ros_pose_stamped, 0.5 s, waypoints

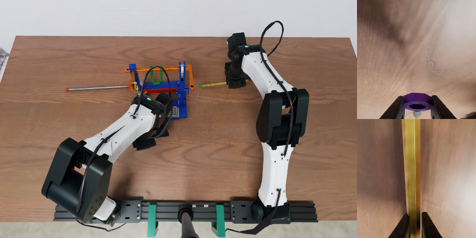R 504 -197 34, 19 -9 -98, -98 -12 -18, 11. L 237 177 71, -7 38 -92, -93 -35 -8, 24. Camera 60 34 796, 34 -1 -94, 0 -100 1
right_pose: {position: {x: 0.5036, y: -0.1966, z: 0.0338}, orientation: {x: -0.741, y: 0.663, z: -0.101, w: 0.030}}
right_gripper: {position: 0.0110}
left_pose: {position: {x: 0.2373, y: 0.1771, z: 0.0714}, orientation: {x: -0.809, y: 0.554, z: 0.137, w: 0.140}}
left_gripper: {position: 0.0242}

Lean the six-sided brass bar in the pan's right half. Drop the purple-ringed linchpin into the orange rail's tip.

right_pose: {position: {x: 0.4916, y: -0.1870, z: 0.0784}, orientation: {x: -0.789, y: 0.576, z: -0.208, w: 0.054}}
right_gripper: {position: 0.0000}
left_pose: {position: {x: 0.2241, y: 0.1334, z: 0.1492}, orientation: {x: -0.876, y: 0.469, z: 0.033, w: 0.112}}
left_gripper: {position: 0.0000}
